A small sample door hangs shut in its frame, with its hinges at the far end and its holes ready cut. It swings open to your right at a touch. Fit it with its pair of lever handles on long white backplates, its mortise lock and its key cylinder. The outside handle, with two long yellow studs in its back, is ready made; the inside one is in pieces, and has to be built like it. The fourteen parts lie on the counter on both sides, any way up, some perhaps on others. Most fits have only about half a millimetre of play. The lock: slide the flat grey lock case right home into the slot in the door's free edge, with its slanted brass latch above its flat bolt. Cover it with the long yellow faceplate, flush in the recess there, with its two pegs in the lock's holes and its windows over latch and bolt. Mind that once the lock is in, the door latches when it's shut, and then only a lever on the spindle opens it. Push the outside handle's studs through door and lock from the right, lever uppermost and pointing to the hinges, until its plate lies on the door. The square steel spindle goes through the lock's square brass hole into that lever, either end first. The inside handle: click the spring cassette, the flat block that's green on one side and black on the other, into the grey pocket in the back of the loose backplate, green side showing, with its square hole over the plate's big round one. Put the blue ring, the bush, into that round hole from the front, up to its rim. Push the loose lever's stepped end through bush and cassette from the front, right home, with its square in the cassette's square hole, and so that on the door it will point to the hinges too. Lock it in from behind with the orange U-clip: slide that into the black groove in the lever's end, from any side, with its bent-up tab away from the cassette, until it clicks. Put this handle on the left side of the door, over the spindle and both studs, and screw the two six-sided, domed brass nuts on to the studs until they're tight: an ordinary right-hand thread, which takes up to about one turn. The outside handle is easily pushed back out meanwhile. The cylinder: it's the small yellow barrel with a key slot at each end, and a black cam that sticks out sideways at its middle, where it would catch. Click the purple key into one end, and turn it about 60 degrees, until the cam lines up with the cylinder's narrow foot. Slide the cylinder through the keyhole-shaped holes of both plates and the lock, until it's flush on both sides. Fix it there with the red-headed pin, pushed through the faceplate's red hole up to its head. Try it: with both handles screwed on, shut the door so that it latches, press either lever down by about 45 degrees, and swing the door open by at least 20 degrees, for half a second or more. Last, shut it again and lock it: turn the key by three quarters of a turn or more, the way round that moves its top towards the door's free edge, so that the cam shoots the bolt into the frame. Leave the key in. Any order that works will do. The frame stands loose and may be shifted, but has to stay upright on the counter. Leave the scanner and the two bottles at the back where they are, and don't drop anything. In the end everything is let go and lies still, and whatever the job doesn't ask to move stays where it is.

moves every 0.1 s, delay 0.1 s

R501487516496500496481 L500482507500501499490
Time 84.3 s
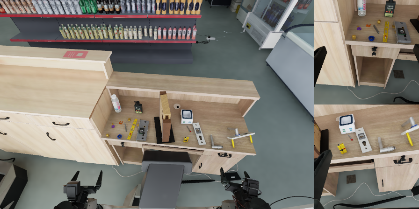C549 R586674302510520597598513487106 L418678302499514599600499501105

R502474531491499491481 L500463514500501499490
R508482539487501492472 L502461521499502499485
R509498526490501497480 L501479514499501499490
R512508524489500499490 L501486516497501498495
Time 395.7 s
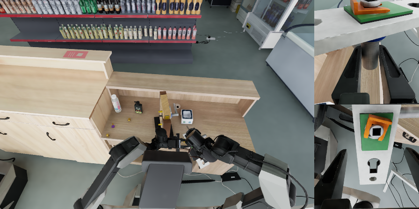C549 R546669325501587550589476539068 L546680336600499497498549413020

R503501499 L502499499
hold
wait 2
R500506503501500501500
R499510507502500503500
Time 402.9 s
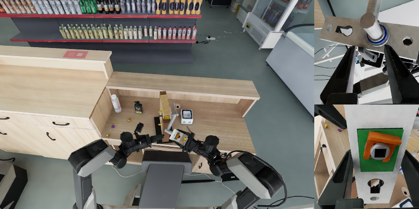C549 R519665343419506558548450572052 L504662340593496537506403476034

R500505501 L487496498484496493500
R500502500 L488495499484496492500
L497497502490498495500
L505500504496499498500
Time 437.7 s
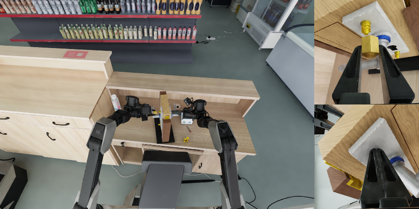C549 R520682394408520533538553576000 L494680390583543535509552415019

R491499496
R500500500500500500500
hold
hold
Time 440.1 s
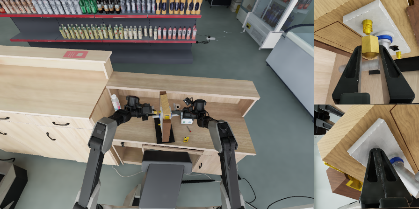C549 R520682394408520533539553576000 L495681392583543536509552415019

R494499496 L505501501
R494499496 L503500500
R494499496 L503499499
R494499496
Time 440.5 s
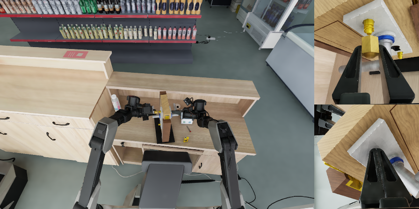C549 R520682394408520533539553576000 L496682392583544536510552415019

R494499496
R494499496
R494499496
R494499496
R494499496
R494500496 L501500500
R494499496 L503499499
R494499496 L504498500
R494499496 L505499500
R494499496 L504499501
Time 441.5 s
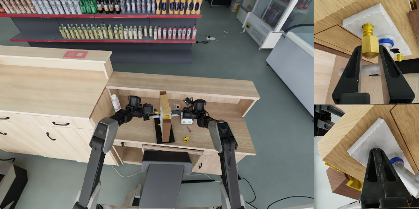C549 R520682394408520533539553576000 L497681392583543536510552415019

R494500496 L505500501
R494500496 L505500501
R494499496 L507499501
R494499496 L509500500
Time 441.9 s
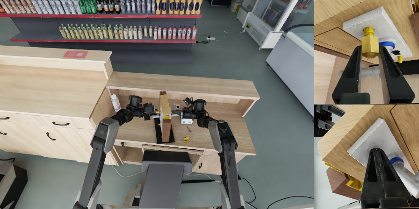C549 R520682394408520533539553576000 L499681392582544536510552415019

R494499496 L509499500
R494499496 L507499499
R494499496 L507499498
R494499496 L508499497
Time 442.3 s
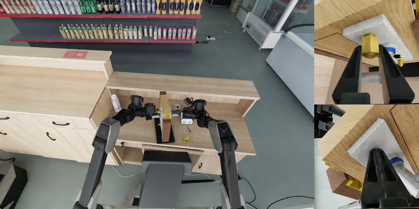C549 R520682394408520533539553576000 L500681393582544537511551415019

R494499496 L500500500500500500490
R494499496
R494499496
R494499496
R494499496 L501500500500500500514
R494499496
R494499496 L501500500500500500515
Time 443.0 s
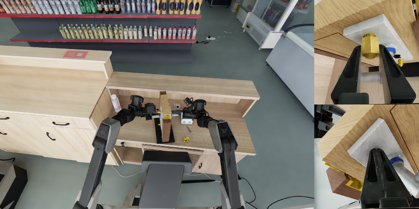C549 R520682394408520533539553576000 L500681393582544537511551415032

R494499496 L499500500500500500506
R494499496
R494499496
R494499496
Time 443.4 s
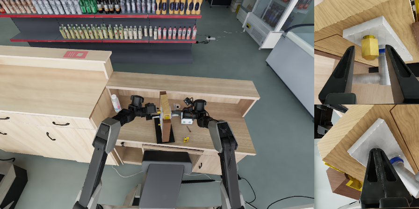C549 R520682394408520533539553576000 L500681393582544537511551415036

R494499496
R494499496 L490496498
R494499496 L480491495501500500500
R494499496 L480490495498498497500
R494499496 L483492498494496494500
R494500496 L493499500489496492500
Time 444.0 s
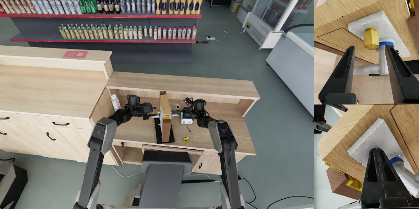C549 R520682394408520533539553576000 L495677391583541537514548413036

R494499496 L499502503487496490500
R494499496 L501503505487495490500
R494499496 L501503505486495490500
R494499496 L501501504487496489500
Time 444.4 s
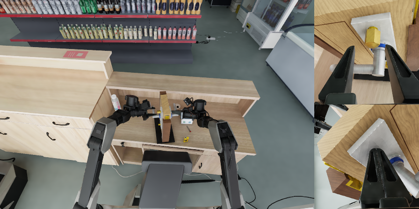C549 R520682394408520533539553576000 L496678392587536534527522406036

R494499496 L501501505488495489500
R494499496 L500501505487495489500
R494499496 L500503503486496490500
R494500496 L500503503485497490500
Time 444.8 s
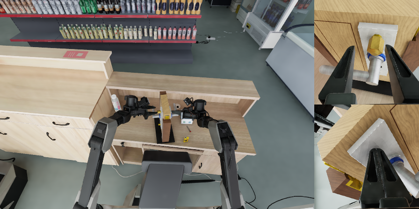C549 R520682394408520533539553576000 L497677393590529533535498406036

R494499496 L500502502485498490500
R494499496 L499502503486498491500
R494499496 L499501503486498491500
R494499496 L499500503486498490500
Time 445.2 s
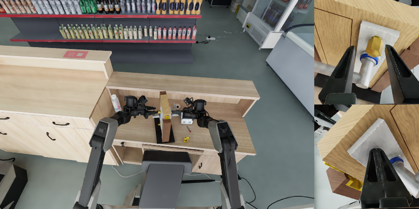C549 R520682394408520533539553576000 L497677394592524530536472411036

R494499496 L499501503486498490500
R494499496 L498502503486498490500
R494499496 L498504502485498491500
R494499496 L498504501484499492500
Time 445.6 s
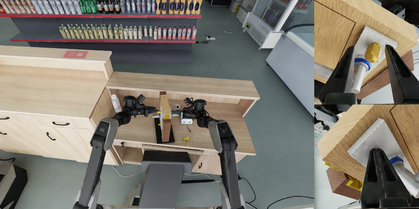C549 R520682394408520533539553576000 L497677395595517528533449421036

R494499496 L498503500484500492500
R494499496 L498503500485501492500
R494499496 L497503500485501492500
R494499496 L497503501484500492500
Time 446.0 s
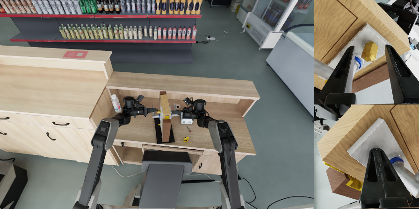C549 R520682394408520533539553576000 L497677395596513523526430433036

R494499496 L498503501484500492500
R494499496 L498504500484501492500
R494499496 L497505499484501492500
R494499496 L496505499484502493500
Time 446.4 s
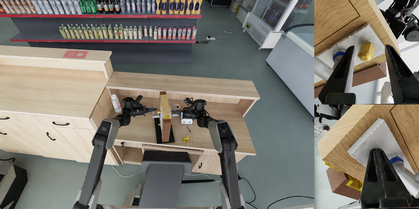C549 R520682394408520533539553576000 L496677395598507519515412455036

R494499496 L496506498484503494500
R494499496 L496505498484502495500
R494499496 L496504498484502495500
R494500496 L496504498483503494500
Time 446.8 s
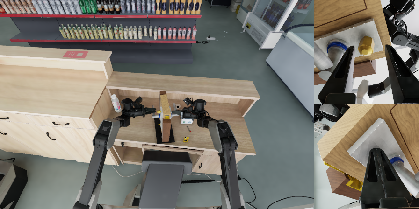C549 R520682394408520533539553576000 L495678394599504515508404474036

R494499496 L496506498483503494500
R494499496 L501506498486503495500
R494499496 L505504498488503496500
R494499496 L508502499493501498500
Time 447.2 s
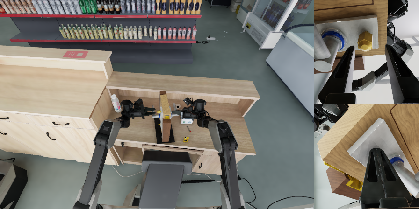C549 R520682394408520533539553576000 L495680393599500511500400497036

R494499496 L508501501
R494499496 L509500501
R494500496 L509499501
R494499496 L508501501
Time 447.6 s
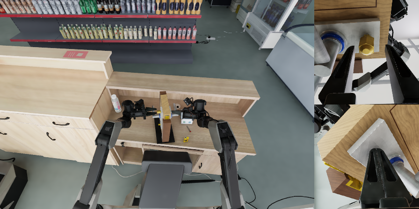C549 R520682394408520533539553576000 L497680394599499511500400497036

R494499496 L508501501
R494499496 L507500500
R494499496 L504501499
R494500496
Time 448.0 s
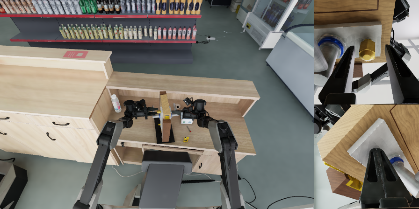C549 R520682394408520533539553576000 L499680394599499511500400497036

R494499496
R494499496
R494499496
R494499496
R494500496
R494499496
R494499496 L503500498
R494499496 L505500496499500501500
R494499496 L506500495498501501500
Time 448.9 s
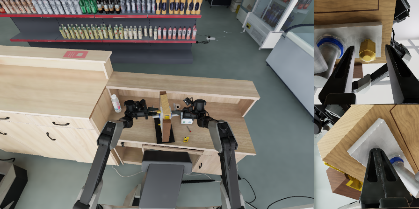C549 R520682394408520533539553576000 L500680393599500512500400499036

R494499496 L504499497499501501479
R494500496 L501499499500500500479
R494499496 L500499500500500500489
R494499496
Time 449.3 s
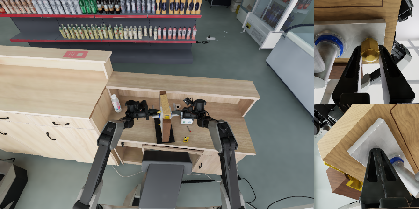C549 R520682394408520533539553576000 L501680393599501511501400500019

R494499496
R494499496
R494499496 L499499500501500500481
R494499496
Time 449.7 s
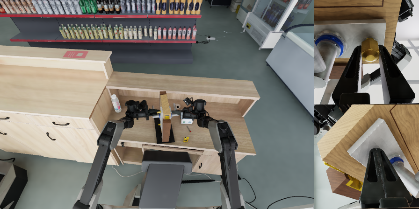C549 R520682394408520533539553576000 L501680393599501511501400500019

R494499496
R494499496
R494499496
R494499496
R494499496
R494499496
R494499496
R494499496
R494499496
R494499496
R494499496
R494499496 L500500500522500503490
R494499496 L502500500545500506490
R494499496 L504500500551500507490
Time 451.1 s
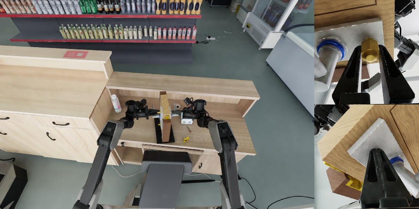C549 R520682394408520533539553576000 L501680392599501511506410457019

R494499496 L504500501551500507490
R494499496 L505500500551500507490
R494499496 L506500500552500507490
R494499496 L506499500551500507490
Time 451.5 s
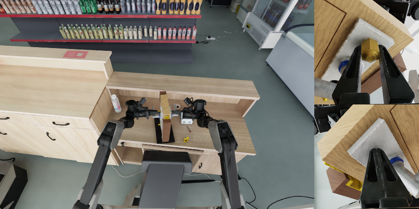C549 R520682394408520533539553576000 L502680392599501511511460409019

R494499496 L506499499551500507490
R494499496 L505500499552500508490
R494499496 L505499499552500508490
R494499496 L504500498550501507490
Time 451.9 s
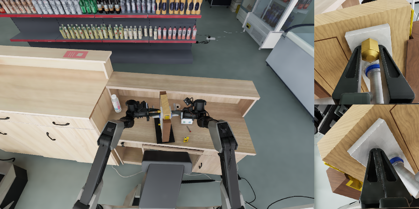C549 R520682394408520533539553576000 L502681393599501512510548413019

R494499496 L504500498551501507490
R494499496 L504500498551501507490
R494499496 L504499498551500507490
R494499496 L504499498551500507490
